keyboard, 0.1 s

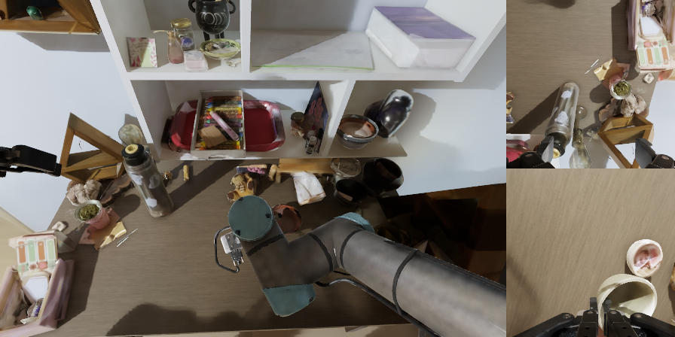R 51 649 293, 15 94 31, -38 -24 89, 7. L -386 342 274, -3 89 45, -100 -1 -5, 87. Camera 765, 2 76 64, 100 -3 0

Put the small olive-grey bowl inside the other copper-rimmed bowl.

R> d13 f3 w10 x7
